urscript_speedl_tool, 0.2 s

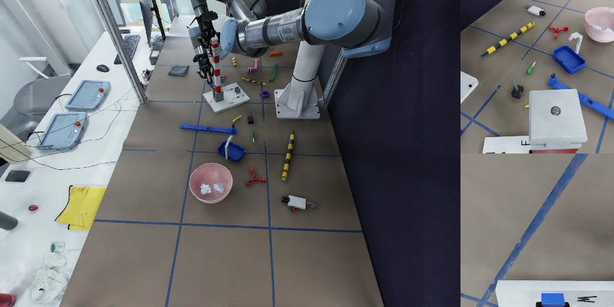R -148 948 1252, 24 86 -44, 88 0 48, 22. L -97 688 1157, 29 79 -55, -89 0 -46, 29. Camera 1016, -1 82 58, 100 2 0

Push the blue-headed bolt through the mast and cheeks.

speedl(in_tool([-0.009, -0.001, 0.007, 0.00, 0.00, 0.00]), a=5) # right
rq_move(255) # right
speedl(in_tool([0.000, 0.000, 0.000, 0.00, 0.00, 0.00]), a=5) # left
rq_move(255) # left
